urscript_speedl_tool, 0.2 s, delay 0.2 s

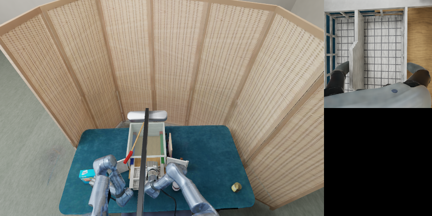R -98 1210 488, -30 94 -14, -5 13 99, 92, tips 8 78 136, 1 157 143, -13 85 74, -31 81 76, -47 82 64. L -380 1131 392, -1 98 21, -87 -11 48, 89, tips -13 70 135, -3 148 149, 13 71 73, 29 75 69, 47 77 66. Camera 1283, 1 73 69, 100 -1 0

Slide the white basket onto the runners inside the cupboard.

speedl(in_tool([0.000, 0.002, -0.002, 0.00, 0.00, 0.00]), a=5) # right
rq_move(8) # right
set_thumb([0.000, -0.005, 0.002]) # right
set_index([0.000, 0.000, 0.000]) # right
set_middle([0.000, 0.000, 0.000]) # right
set_ring([0.000, 0.000, 0.000]) # right
set_little([0.000, 0.000, 0.000]) # right
speedl(in_tool([0.000, 0.000, 0.000, 0.00, 0.00, 0.00]), a=5) # left
rq_move(14) # left
set_thumb([0.000, 0.000, 0.000]) # left
set_index([0.000, 0.000, 0.000]) # left
set_middle([0.000, 0.000, 0.000]) # left
set_ring([0.000, 0.000, 0.000]) # left
set_little([0.000, 0.000, 0.000]) # left
